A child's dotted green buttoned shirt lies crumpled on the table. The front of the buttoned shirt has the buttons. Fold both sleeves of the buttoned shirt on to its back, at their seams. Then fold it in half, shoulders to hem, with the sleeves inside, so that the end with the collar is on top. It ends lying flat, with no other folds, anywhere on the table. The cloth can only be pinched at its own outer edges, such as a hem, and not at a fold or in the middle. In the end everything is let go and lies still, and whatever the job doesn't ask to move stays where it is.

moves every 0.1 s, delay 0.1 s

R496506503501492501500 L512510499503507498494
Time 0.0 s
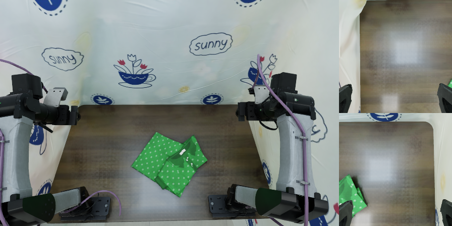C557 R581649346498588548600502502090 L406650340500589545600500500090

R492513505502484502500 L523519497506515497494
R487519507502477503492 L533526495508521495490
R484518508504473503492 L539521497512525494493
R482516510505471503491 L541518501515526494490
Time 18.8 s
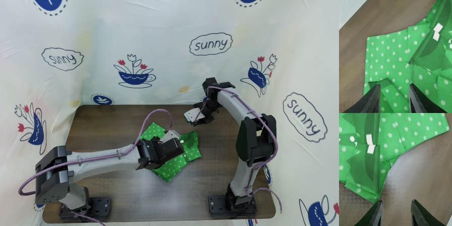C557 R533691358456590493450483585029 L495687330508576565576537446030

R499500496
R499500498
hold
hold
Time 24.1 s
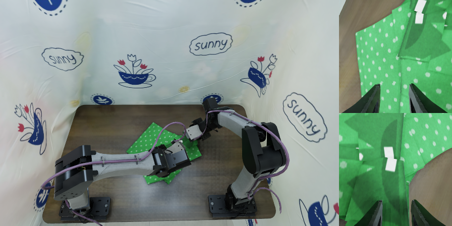C557 R529707349446584502453468582029 L498698326499577564561551440030

hold
hold
hold
hold
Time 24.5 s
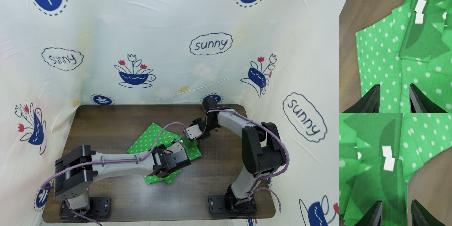C557 R529706349446584503453467582029 L498698326499577564561551440030

hold
R500500499500500500471 L500500500500501501471
R500500500500500500471 L500500500500501501471
R500500500500500500488 L500500500500500501488
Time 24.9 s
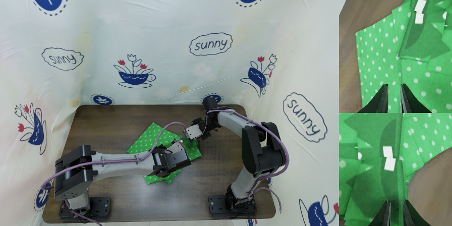C557 R529706349446584502453468582006 L498698326499577564561551440006

hold
hold
hold
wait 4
L502499501
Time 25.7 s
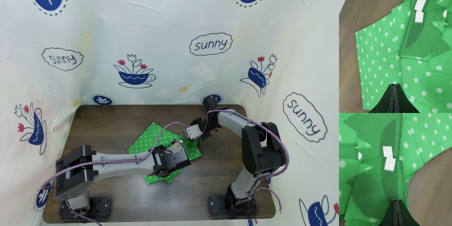C557 R529706349446584502453468582000 L497699326499577564561552439000

L502498501
L502498501
L502498500
hold
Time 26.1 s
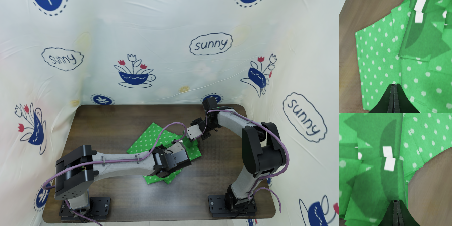C557 R529706349446584502453468582000 L498699326499577564561551439000

hold
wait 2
R499499501499500497514 L496507502495500494514
R498498501498500494509 L492513505490500488509
R497497502497500492512 L489519506485500482512
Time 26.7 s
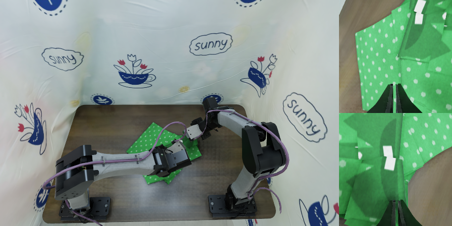C557 R529706350448585502453469582011 L496701327499578562562549439011

R497498500495501490500 L491516506483501478500
R498499498494502489511 L500511505483502473511
R499500497493502488509 L505510503483504472508
R500501496493502489512 L507512501484505473512
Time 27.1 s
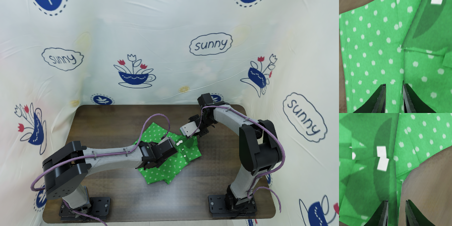C557 R527704351454589500450474583020 L489707330508586550571531436020

R501502496494502489508 L508512500486505474508
R502503495495502492505 L513505498491506479505
R502506495496502494500 L515502497495506483500
R501507496497501496500 L516500498497505486500
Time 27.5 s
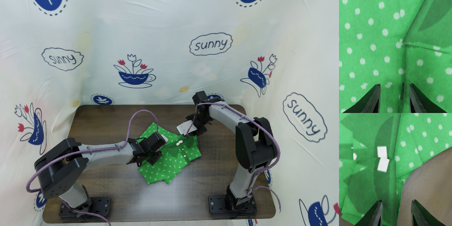C557 R527704351462593497449482584029 L488714331523590538574509434030

R500508498498501497500 L512503498498504488500
R499506498 L507503499498503491500
R499505499 L506504498499503493500
R499506499 L506506498499503494500
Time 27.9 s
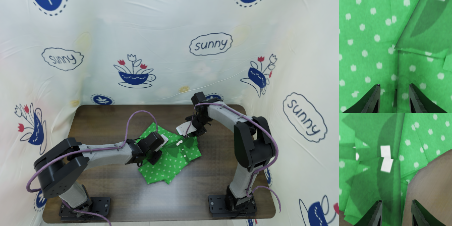C557 R527706351464593495449485585029 L489715331528589537574504433030

R498507499 L505509497499503495500
R498509499 L504511497499503496500
R498510499 L503512497499503497500
R499509498 L503508498499503496500
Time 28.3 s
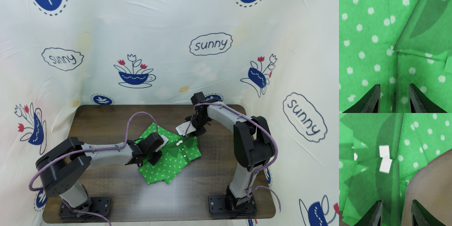C557 R527706351464593496449484585029 L490717331529588537574503433030

R499508497 L503505498499503496500
R500507496 L503503497499503496500
R500507496 L503502497499502496500
R500507496 L502502497499502497500
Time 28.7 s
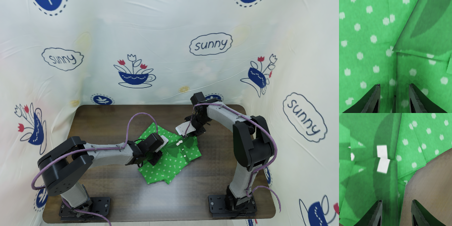C557 R526707352464593496449484585029 L490718331530588537574503433030

R500507496 L502503497499502497500
R500506496 L502502497499502497500
R500503498 L502500499
L502499500
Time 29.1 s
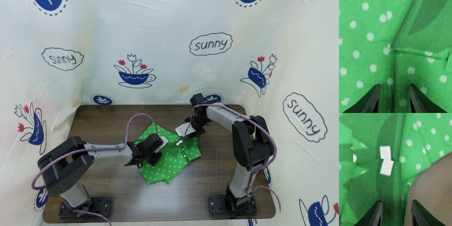C557 R526708350465593495449485585029 L490719331532588536573501432030

L502498500
hold
hold
hold
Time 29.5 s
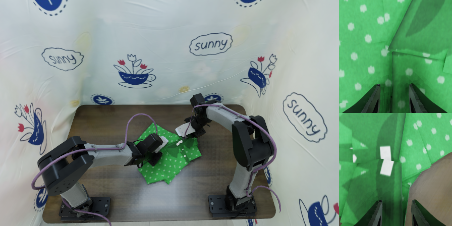C557 R526709351465593495449485585029 L490718331534587535573500431030

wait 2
L499498500
L499497500
R500500500500500500471 L500497500500500501471
R500500500500500500471 L500497500500500501471
R500500500500500500488 L500497500500500500488
R500500500500500500490 L500497500500500500490
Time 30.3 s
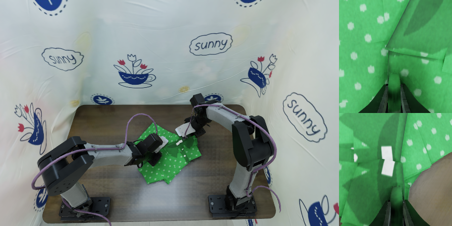C557 R526709351465593495449485585011 L490719331533587535573500431011

R500500500500500500490 L500497500500500500490
R500500500500500500490 L500497500500500500490
L501497500
L501497500
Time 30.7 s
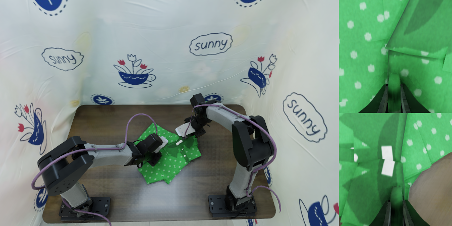C557 R526709351465593495449485585011 L490719330533588535573500431011

L501497501
L502497501
L502498501
L502498501
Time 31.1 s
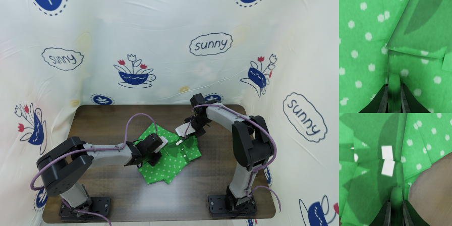C557 R526709351465593495449485585011 L490718330533588535573500431011

L502498501
L502499501
hold
hold
hold
